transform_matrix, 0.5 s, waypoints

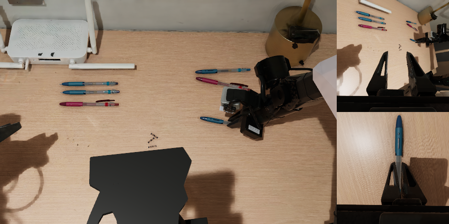R 352 -215 13, 17 48 -86, 95 -32 0, 8. L 299 235 216, 60 -65 -47, -26 -71 66, 30. Camera -11 7 851, 44 -8 -90, -13 -99 3
right matrix: 0.279 0.946 0.166 0.352 0.815 -0.324 0.481 -0.215 0.509 0.001 -0.861 0.013; gripper: 0.008
left matrix: 0.757 -0.257 0.600 0.299 0.274 -0.709 -0.649 0.235 0.593 0.656 -0.467 0.216; gripper: 0.030

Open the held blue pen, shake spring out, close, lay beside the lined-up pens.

right matrix: 0.126 0.962 0.243 0.361 0.831 -0.237 0.504 -0.204 0.542 0.139 -0.829 0.057; gripper: 0.000
left matrix: 0.748 -0.325 0.578 0.319 0.265 -0.653 -0.710 0.167 0.608 0.684 -0.402 0.204
